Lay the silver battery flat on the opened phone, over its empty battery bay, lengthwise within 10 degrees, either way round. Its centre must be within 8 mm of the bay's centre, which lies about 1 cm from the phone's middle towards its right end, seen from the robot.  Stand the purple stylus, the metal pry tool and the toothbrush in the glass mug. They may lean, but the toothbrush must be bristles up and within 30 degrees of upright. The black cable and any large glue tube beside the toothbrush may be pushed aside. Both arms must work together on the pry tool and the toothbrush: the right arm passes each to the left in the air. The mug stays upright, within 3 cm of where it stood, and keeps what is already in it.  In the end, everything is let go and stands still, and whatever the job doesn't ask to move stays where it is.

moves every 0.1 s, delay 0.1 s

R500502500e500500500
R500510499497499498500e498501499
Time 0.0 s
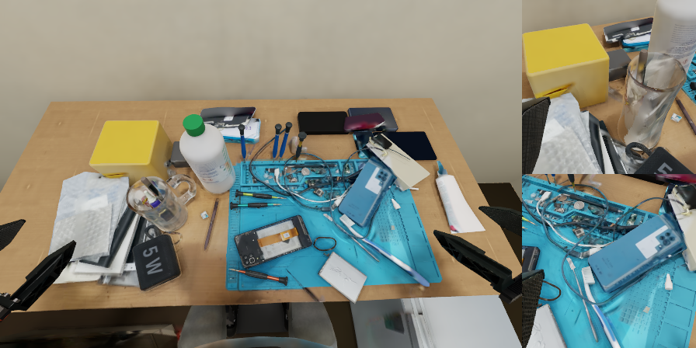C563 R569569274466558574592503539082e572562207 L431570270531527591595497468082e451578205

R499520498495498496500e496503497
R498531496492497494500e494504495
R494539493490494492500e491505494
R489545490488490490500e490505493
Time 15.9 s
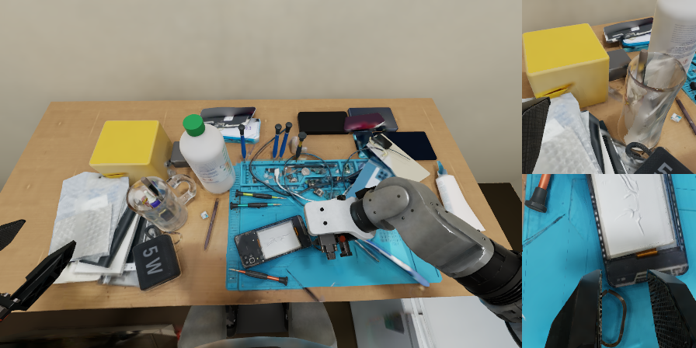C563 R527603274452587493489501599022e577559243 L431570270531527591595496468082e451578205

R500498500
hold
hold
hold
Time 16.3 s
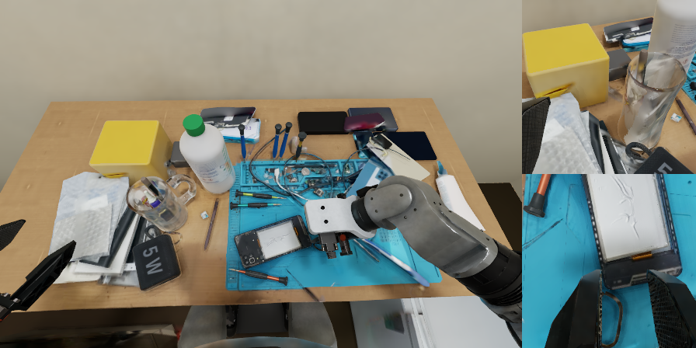C563 R527602274451587494489501599022e577559243 L431570270531527591595496468082e451578205

hold
hold
R500500500499500501500e500500499
R503502501498503503500e500502495
R508505503497507506500e501504489
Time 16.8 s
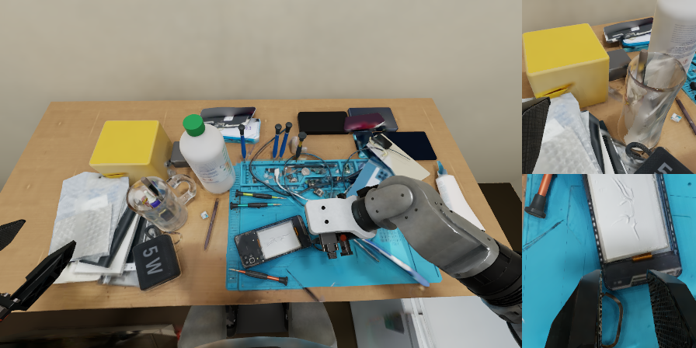C563 R527602274450586494489501599022e577559242 L431570270531527591595496468082e451578205

R514508505497511509500e501507482
R519509508497515511500e500507478
R527510509498519513500e500507474
R537511508500523513500e500505470
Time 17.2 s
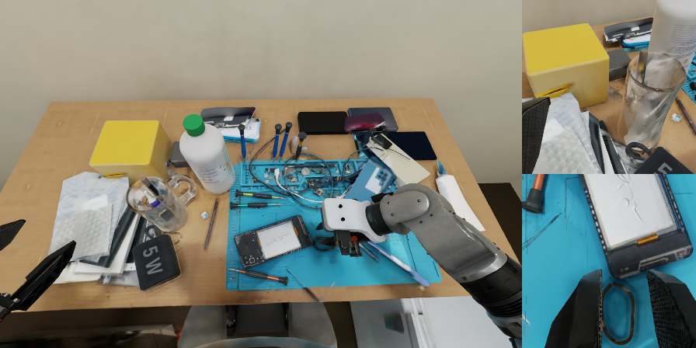C563 R532606274441581496503507600022e578561236 L431570270531527591595496468082e451578205

R546511505502526512500e499503467
R554509500504527509500e498500466
R560506495506528507500e497497467
R563504489507527503500e497495468
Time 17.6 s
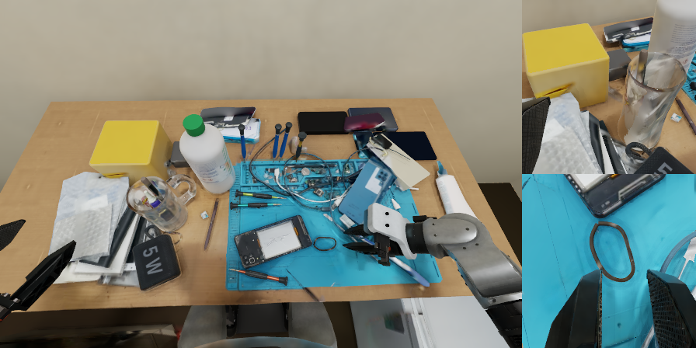C563 R548611273433573515532510594022e578562224 L431570270531527591595496468082e451578205

R562501485507526500500e497493472
R556498483506522498500e497493476
R545496484505518498500e497494482
R530497489504512498500e498496488
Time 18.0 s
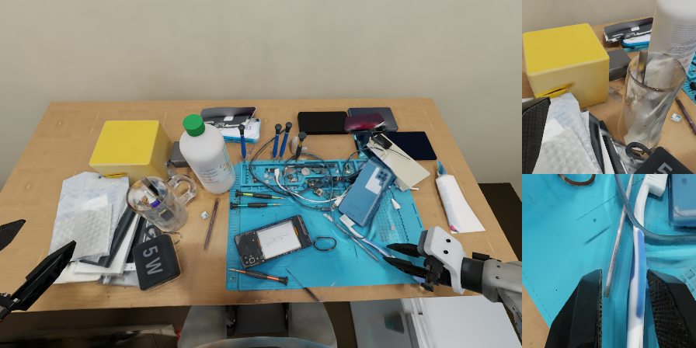C563 R568612268441571538557504582022e577559215 L431570270531527591595496468082e451578205

R515498494502506499500e499497494
R506500497
R502501497
R502501497
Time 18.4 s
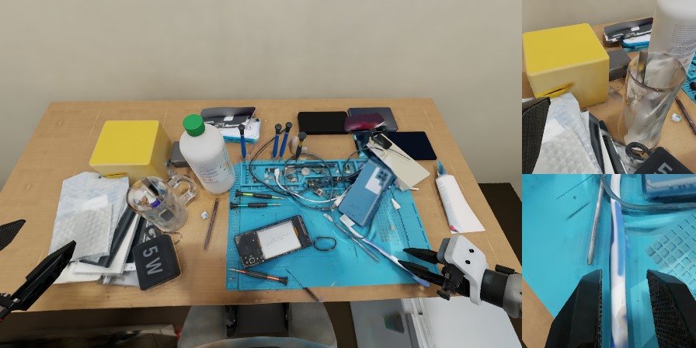C563 R573611266445571544562500578022e576559212 L431570270531527591595496468082e451578205

R502501497
R501501497
R501501498
hold
hold
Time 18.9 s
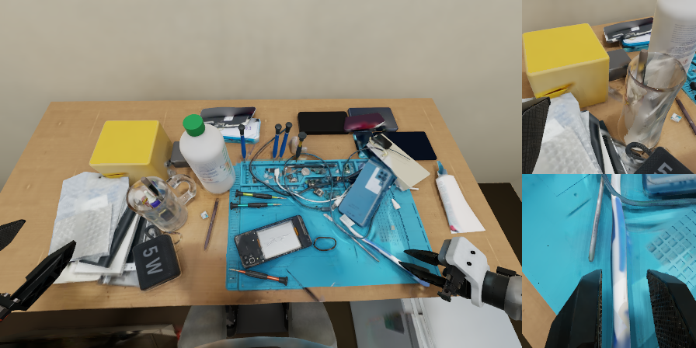C563 R573611266445571544563501578022e576559212 L431570270531527591595496468082e451578205

hold
R500504500
R499508500
R499510500500499500500
R498511498
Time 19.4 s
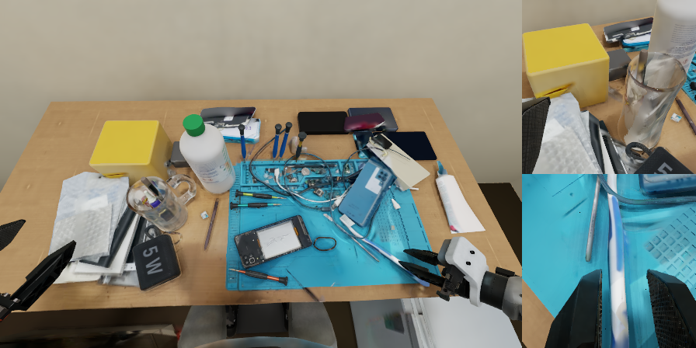C563 R573612266445570545564501577022e576559213 L431570270531527591595496468082e451578205

R498510498499497499500
R497510498499497499500
R498510498498497499500
R497509498
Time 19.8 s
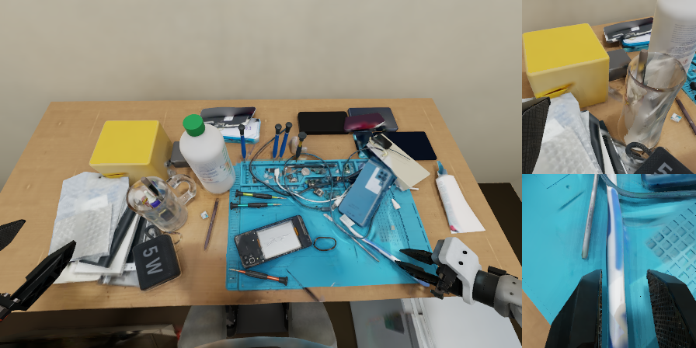C563 R573615267445570545563500577022e575561214 L431570270531527591595496468082e451578205

R497508498
R497507497
R498507498
R498507499
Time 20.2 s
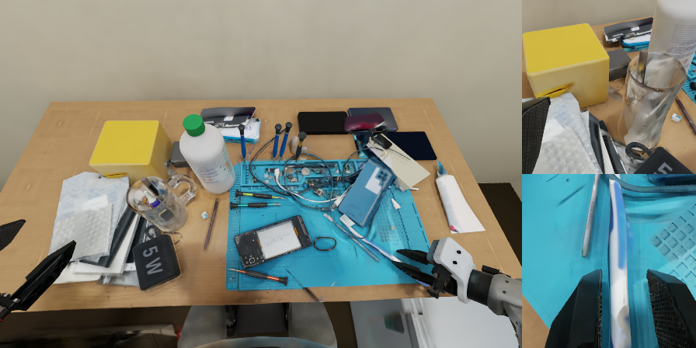C563 R573617267445571544563501578022e575562215 L431570270531527591595496468082e451578205

R497507499
R497507498
R497507498
R497507499
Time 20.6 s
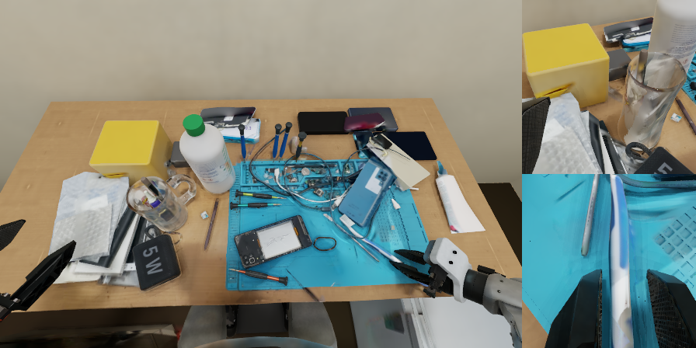C563 R573619267445571544563501578022e575563216 L431570270531527591595496468082e451578205

R497507499
R497507499
R497506499
R497505498
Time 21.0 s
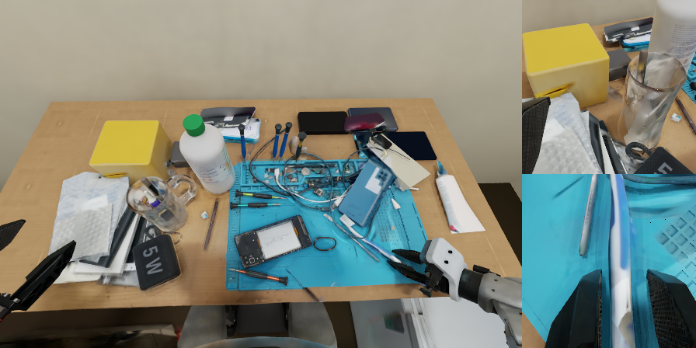C563 R572620267445571544563501578022e574564217 L431570270531527591595496468082e451578205

R498503498
R498502498
R498502499
R498502499
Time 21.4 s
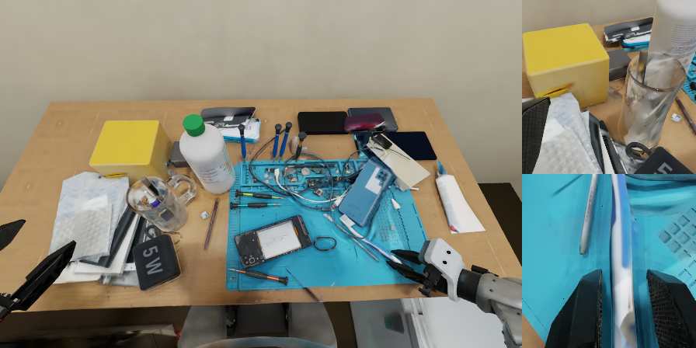C563 R572621267445571544563501578022e574565217 L431570270531527591595496468082e451578205

R498502499
hold
hold
hold
